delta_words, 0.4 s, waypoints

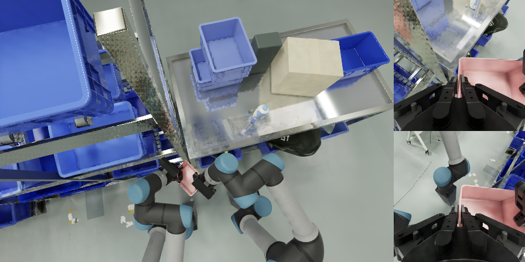R 9 897 -28, -35 88 -33, -75 -5 66, 4. L -87 906 69, 43 83 36, 74 -10 -66, 5. Camera 1106, 0 96 27, 100 0 0

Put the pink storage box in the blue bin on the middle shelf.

R right 2 up 6 away 3 tipaway 0 open 28 L right 1 down 2 tipaway 0 close 5
